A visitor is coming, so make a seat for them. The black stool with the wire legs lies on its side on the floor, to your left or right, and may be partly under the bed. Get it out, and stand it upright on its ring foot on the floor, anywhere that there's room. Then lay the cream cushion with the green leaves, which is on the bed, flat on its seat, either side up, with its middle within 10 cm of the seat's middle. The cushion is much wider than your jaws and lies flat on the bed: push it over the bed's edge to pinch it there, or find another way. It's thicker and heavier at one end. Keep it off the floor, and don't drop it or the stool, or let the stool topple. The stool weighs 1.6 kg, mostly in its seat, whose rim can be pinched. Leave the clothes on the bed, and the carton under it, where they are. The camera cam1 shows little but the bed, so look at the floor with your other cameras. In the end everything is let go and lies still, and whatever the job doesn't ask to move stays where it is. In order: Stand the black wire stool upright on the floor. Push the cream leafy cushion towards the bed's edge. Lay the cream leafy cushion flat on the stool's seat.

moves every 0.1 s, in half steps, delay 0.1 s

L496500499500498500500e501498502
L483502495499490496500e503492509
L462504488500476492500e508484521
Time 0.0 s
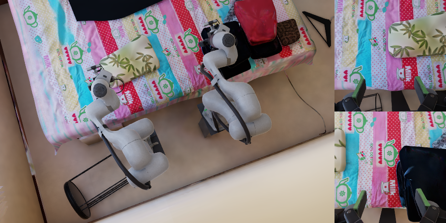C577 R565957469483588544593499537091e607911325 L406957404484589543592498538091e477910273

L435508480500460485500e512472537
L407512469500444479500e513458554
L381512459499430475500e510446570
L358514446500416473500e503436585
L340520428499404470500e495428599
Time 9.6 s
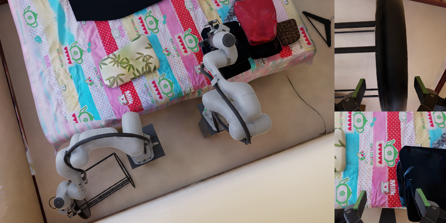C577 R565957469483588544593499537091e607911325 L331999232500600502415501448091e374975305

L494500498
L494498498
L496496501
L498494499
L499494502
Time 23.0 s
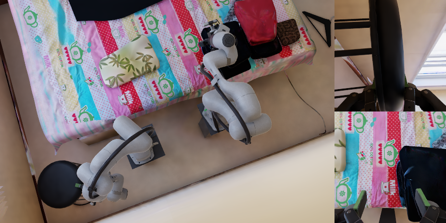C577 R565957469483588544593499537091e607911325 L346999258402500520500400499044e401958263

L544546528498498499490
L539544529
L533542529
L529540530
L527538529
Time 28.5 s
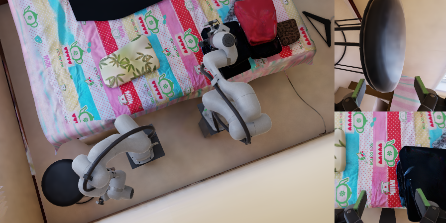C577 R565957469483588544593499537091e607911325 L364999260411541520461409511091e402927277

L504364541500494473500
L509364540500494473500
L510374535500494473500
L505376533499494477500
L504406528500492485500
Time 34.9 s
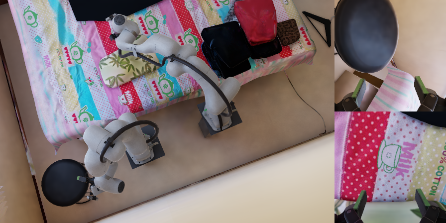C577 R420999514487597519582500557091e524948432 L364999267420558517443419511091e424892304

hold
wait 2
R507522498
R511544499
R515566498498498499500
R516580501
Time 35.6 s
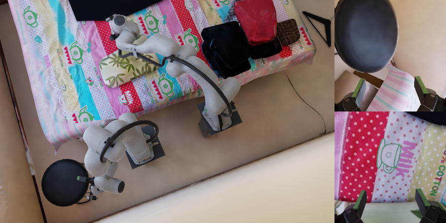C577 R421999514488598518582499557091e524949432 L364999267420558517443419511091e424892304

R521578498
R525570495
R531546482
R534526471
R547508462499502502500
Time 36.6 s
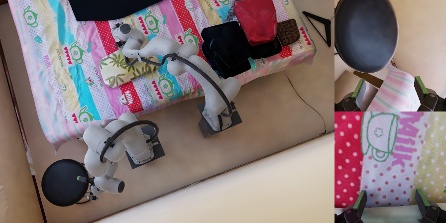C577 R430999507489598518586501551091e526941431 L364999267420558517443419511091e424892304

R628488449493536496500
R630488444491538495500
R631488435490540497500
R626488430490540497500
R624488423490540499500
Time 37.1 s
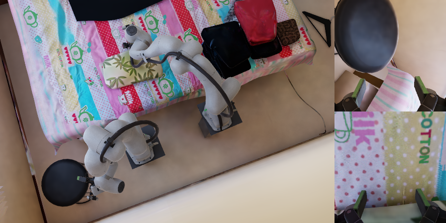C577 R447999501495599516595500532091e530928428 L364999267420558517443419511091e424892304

R619488417490542499500
R615488412492542500500
R612486409492542500500
R606486405491542501500
R603486402491542501500
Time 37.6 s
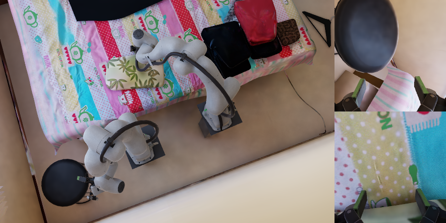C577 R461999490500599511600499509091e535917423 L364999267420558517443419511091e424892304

R598486398491542503500
R594486397491542503500
R587486393493544504500
R582486389494544505500
R575486385495544503500
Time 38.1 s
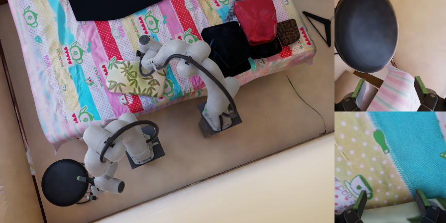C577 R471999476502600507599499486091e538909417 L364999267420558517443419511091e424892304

R570486381495544503500
R562486381496544505500
R554486385496542505500
R549486408496532505500
R542486419496530505500
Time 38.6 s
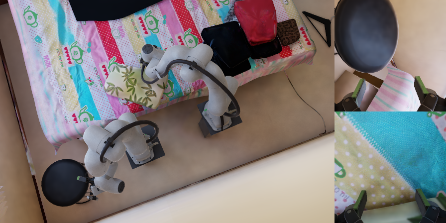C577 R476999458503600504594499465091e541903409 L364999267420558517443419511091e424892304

R536486431498528506500
R532488437499526504500
R529490440499524504500
R527490452499518504500
R526490458498516506500
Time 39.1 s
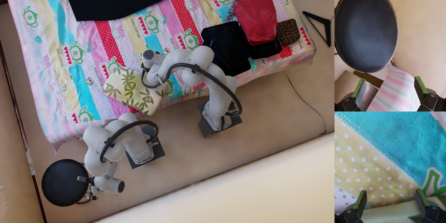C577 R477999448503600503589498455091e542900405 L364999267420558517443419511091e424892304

R525490466498516506500
R524490468498516506500
R523492465499514504500
R521492465499514504500
R522492463499514504500
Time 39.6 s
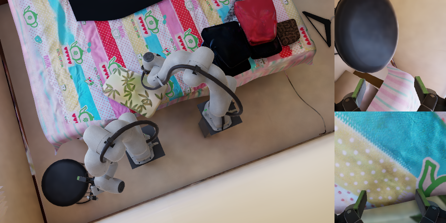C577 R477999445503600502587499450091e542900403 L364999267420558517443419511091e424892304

R522492469501512504500
R524490476501510504500
R524490482501508504500
R525490487499508504500
R526492489499508504500
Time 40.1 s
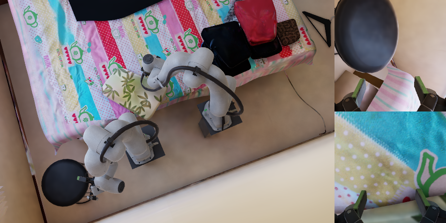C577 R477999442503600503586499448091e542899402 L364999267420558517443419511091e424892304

R526492489499508504500
R524492489499506504500
R522494488
R517498491
R510500495
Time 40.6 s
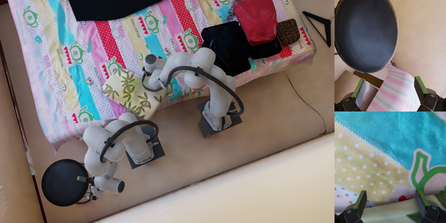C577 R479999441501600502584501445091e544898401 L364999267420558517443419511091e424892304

R504502499
R499504502
R497504503
R497504503
R497504503
R497504503
R497504503
R497504503
R497504503
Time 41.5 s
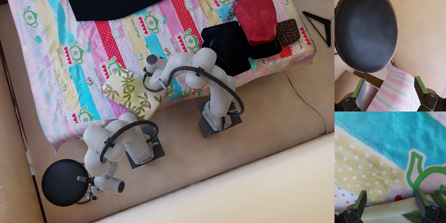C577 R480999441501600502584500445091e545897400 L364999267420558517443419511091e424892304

R497504503
R517504505
R535504509500502500500
R556502509500504500500
R569500508502506501500
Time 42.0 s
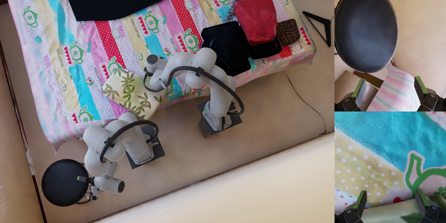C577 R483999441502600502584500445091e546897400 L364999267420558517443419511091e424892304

R577494501502506501500
R578488490502506501500
R578482478501506502500
R576480469501506502500
R561480458
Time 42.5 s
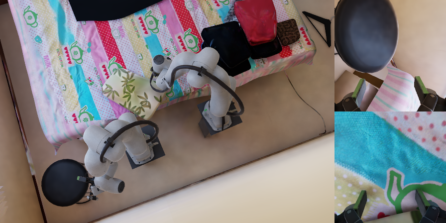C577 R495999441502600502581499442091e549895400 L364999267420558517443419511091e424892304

R546480451501506502500
R515482450 L498490514499510498500
R492484451502502501500 L496480526499520498500
R474484454 L493470542499534498500
R465488456 L493460550499542498500
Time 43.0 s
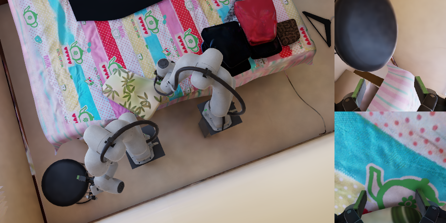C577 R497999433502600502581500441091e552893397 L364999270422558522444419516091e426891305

R451488449502500501500 L492456554501544496500
R437490445 L490452553501544496500
R424490439 L489454551501544496500
R415494436498504499500 L487456548502544494500
R431496452 L489466534502532494500
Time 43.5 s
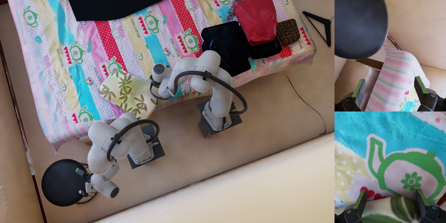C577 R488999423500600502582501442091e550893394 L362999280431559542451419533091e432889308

R431500454499508498500 L490468533502532494500
R427500452499512498500 L491468537502534494500
R437500460499512498500 L493474529502528492500
R428502455498512499500 L493472531500530492500
R421502451498514499500 L493468536500534492500
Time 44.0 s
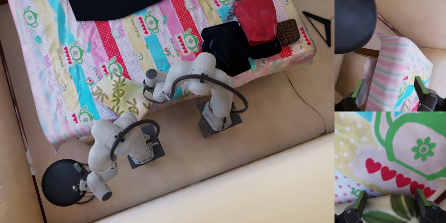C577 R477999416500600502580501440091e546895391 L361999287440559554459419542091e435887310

R433502459498514499500 L493474529500528492500
R424502454498514499500 L493470529500530492500
R418502452498516499500 L494468534500534492500
R430502462499514498500 L496474528500530492500
R422502460498514499500 L493472529499532491500
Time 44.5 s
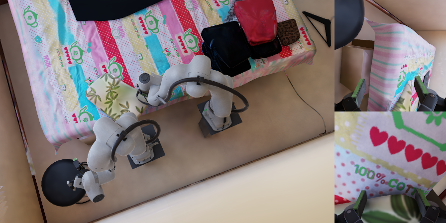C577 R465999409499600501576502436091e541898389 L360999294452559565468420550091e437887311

R417502458496514499500 L494470532499534491500
R429502466496512499500 L494476525499528489500
R419502463496512499500 L495476524499526489500
R413502463496514501500 L495476522499526489500
R424502468498512501500 L500482515499522491500
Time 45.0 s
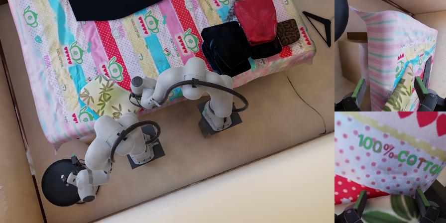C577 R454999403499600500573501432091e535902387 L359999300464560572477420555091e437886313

R417502464498514501500 L498488506499514491500
R414502465496514501500 L501494498499506491500
R424500468496512501500 L503498497499504489500
R425500471495512503500 L504498495499502489500
R430502475495512503500 L504498495499502489500
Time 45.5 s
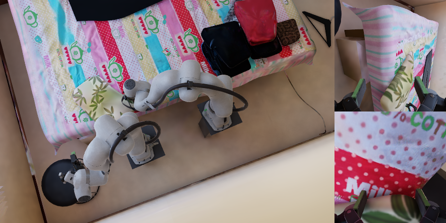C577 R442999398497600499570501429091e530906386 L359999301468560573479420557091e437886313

R436500476496512501500 L500498494500502492500
R442500478496512501500 L499498496
R453500482496510501500
R459498483496510501500
R465498485498508499500 L501504498
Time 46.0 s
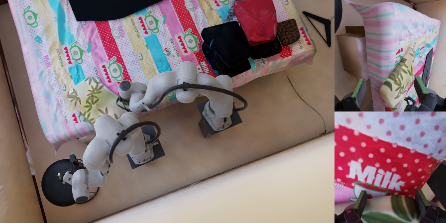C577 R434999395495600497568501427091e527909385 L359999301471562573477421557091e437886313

R465498485498508499500 L501504498
R465498485498508499500 L501504498
R467498486498508499500 L501504498
R467498486498508499500
R472496489498508499500
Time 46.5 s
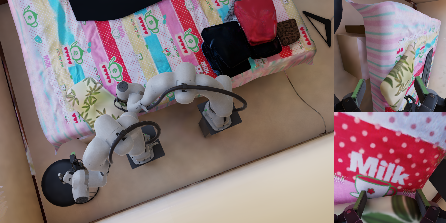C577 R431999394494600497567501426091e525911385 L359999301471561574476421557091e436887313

R478496491498508499500
R483496493498506499500
R485496493498506499500
R487496494498506499500
R487496494498506499500
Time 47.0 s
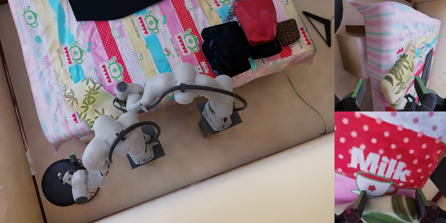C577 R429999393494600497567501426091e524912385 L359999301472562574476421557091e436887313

R489498495498506499500
R491498495
R496498499
hold
hold
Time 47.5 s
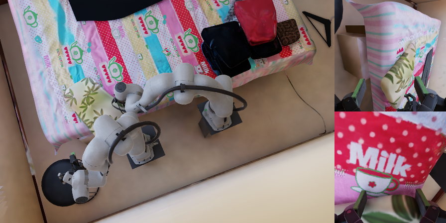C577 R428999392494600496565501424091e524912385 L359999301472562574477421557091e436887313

hold
hold
hold
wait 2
R485498493493500502500
R467496484486500506500
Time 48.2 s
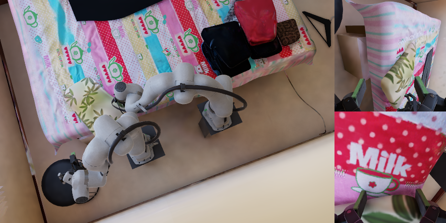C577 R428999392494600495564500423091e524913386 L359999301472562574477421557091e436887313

R446494471476500509500
R430494464471498512500
R424494462470498516500
R422496461469500518500
R417498458471500518500
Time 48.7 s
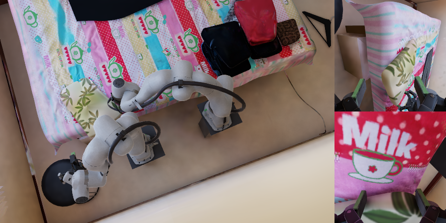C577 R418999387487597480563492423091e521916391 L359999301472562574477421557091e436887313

R411498456473500519500
R404502452481500515500
R399506448488498511500
R423508458494498506500
R424510454
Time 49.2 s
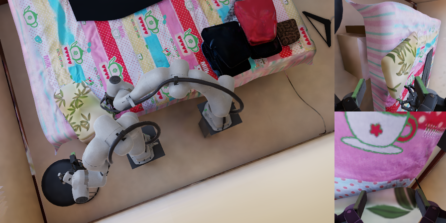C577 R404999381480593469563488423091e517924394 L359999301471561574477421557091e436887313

R425512450
R422510449
R420512448
R422514455
R426516461506498500500
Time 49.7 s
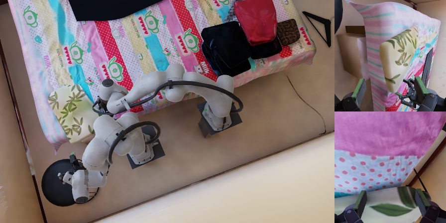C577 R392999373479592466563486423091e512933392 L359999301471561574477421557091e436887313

R431516464506498500500
R435516467506498500500
R464488489506498500500
R490460512508498502500
R521422540508498502500
